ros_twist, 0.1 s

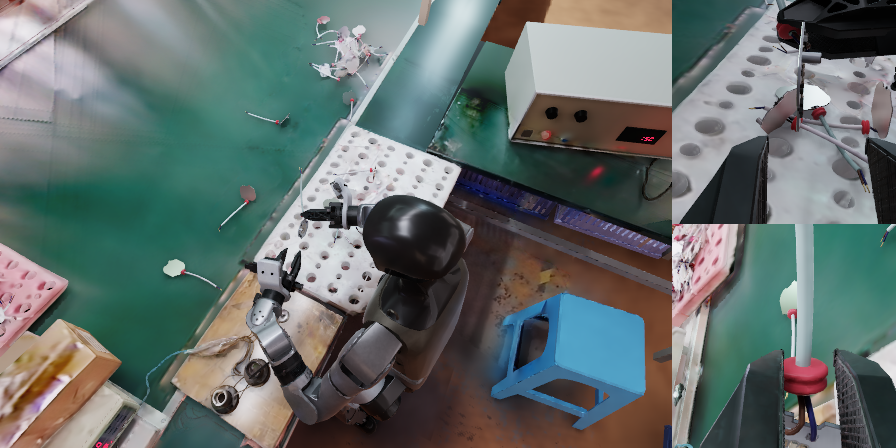R 315 -80 160, 88 43 -21, 8 -57 -82, 12. L 275 22 166, 33 -94 -11, -92 -34 16, 27. Camera -50 303 983, 30 -42 -86, -81 -58 0

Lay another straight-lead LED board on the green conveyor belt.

right_twist: {linear: {x: 0.000, y: 0.000, z: 0.000}, angular: {x: 0.00, y: 0.00, z: 0.00}}
right_gripper: {position: 0.006}
left_twist: {linear: {x: 0.024, y: -0.068, z: -0.049}, angular: {x: 0.13, y: 0.01, z: -0.08}}
left_gripper: {position: 0.028}
